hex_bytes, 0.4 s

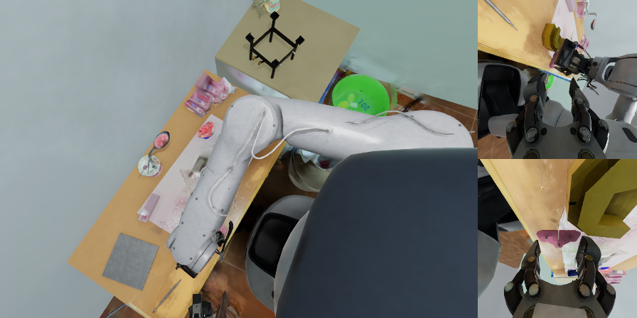R -87 849 -26, 8 99 11, -81 0 58, 73. L -107 737 -209, -15 54 83, -10 -84 53, 40. Camera 972, 0 97 24, 100 0 0

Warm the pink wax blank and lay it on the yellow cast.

7FD7F488280080080066A800800800800800800AB0
